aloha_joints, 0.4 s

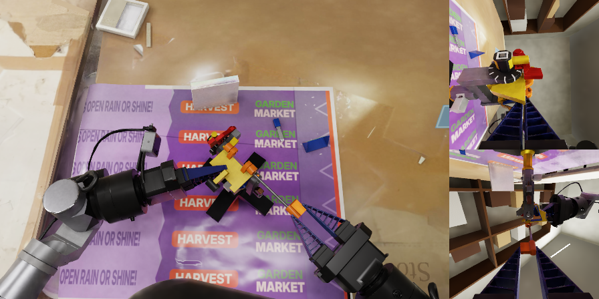R joints 15 -49 18 -111 -156 40 -37, 296 -111 212, 55 83 -4, -83 55 -1, 27. L joints 2 27 -11 -100 125 48 105, 352 45 199, 51 -86 6, -6 4 100, 5. Camera 153 -4 862, 34 7 -94, 21 -98 0
[0.040, 0.480, -0.199, -1.749, 2.183, 0.840, 1.837, 0.05, 0.270, -0.849, 0.314, -1.936, -2.723, 0.703, -0.652, 0.26]

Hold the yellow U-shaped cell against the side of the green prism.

[0.040, 0.480, -0.199, -1.749, 2.183, 0.840, 1.837, 0.00, 0.249, -0.833, 0.329, -1.928, -2.717, 0.691, -0.655, 0.00]
